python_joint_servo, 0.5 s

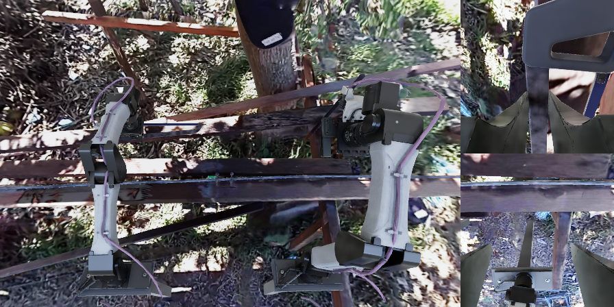R joints -11 84 111 -87 -5 -9, 274 -354 1070, 50 0 -87, -1 -100 0, 87. L joints 0 150 144 -75 -16 -94, 538 325 793, 14 28 -95, 98 8 16, 20. Camera -96 -25 1648, 53 -4 -84, -2 -100 3
right.servo_j([-0.199, 1.474, 1.934, -1.515, -0.091, -0.161])
right.gripper.move(0.087)
left.servo_j([0.006, 2.624, 2.507, -1.312, -0.279, -1.645])
left.gripper.move(0.020)

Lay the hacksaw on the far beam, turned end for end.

left.servo_j([0.009, 2.649, 2.510, -1.304, -0.293, -1.648])
left.gripper.move(0.000)
